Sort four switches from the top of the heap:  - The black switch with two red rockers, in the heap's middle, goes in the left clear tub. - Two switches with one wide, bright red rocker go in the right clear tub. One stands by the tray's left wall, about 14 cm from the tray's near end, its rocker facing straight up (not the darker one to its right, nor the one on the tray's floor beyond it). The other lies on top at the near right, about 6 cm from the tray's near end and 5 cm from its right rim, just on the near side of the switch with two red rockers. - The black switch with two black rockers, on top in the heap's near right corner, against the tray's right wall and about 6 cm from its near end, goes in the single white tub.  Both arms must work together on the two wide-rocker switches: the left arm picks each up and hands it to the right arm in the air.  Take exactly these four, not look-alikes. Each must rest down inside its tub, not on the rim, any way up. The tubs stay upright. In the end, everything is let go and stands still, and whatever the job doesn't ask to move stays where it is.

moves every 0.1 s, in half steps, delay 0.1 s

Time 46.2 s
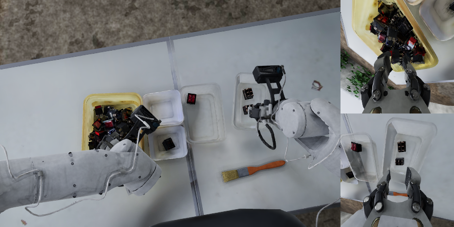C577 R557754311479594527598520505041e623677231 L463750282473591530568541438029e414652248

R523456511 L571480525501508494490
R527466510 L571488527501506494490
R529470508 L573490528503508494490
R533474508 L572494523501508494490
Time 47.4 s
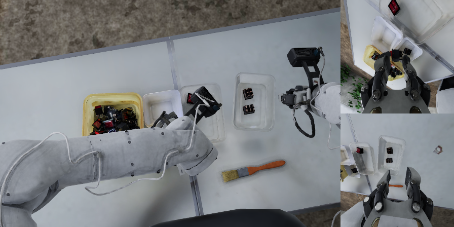C577 R573739315479594528598521506041e631664229 L500745294487594533563533430029e437653256

R541478509 L571492527503508494490
R528484506 L548494516501504494490
R531482506 L544506516501504494490
R535478507 L550516519501508494490
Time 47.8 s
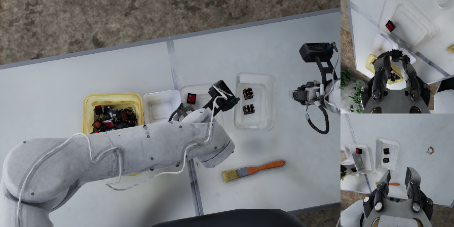C577 R580735316478594527598521506041e633659228 L511745298492594534561532427029e446654256

R541478511 L553516515501508494490
R524488505 L529508510
R520490503 L517514506502502496490
R518488502 L515522506
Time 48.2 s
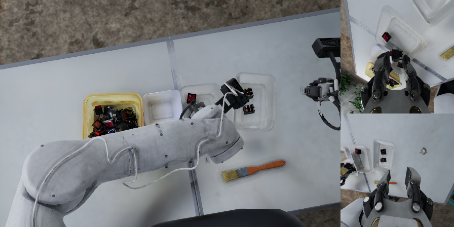C577 R586732318479594527598521506041e635655227 L519748301497594535559530425029e452657255

R521488507 L514524504500504498490
R516490504 L512518504
R514492502 L508514503500502498490
R512494502 L508514503e503518492
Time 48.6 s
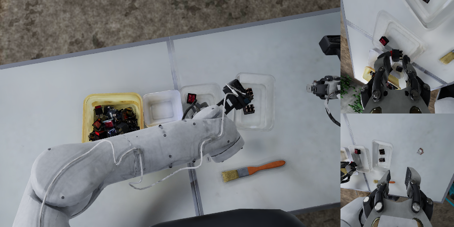C577 R589730319479594528598520506041e635652227 L521752301499594534558528424029e454660254

R510494503 L508512503502504498490
R510494503 L510512501
R510492503 L510510503
R508494503 L506506503
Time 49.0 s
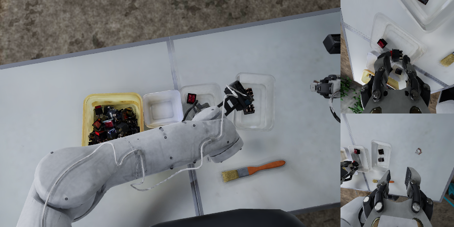C577 R591729319479594528598520506041e636651227 L522755301500594535557528423029e454662253

R502496500 L504502501
hold
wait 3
L500518502
L499534504
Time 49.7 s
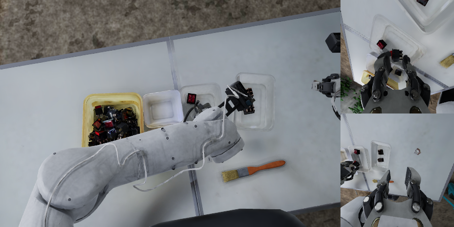C577 R592728319479594528598520506041e636651227 L523756302500594535557529423029e456663252

L498528500
L500524498
L502524500
L498524498
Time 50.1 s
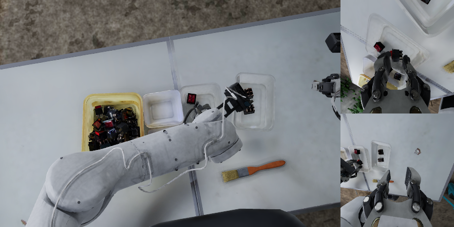C577 R591728319479594527598520506041e636651227 L523762302500594535557529423029e458666251

L498520500
L500516498e502520488
L500514498e502520488
L501512494
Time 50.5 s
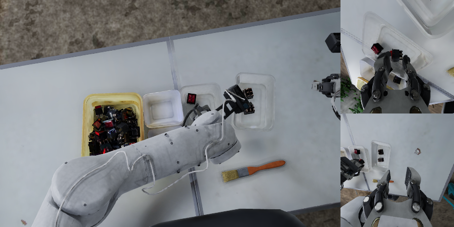C577 R591728319479594527598520506041e636651227 L523765302500594535556529423029e459669249

L498510500
L502510500
L502508500
L500506500
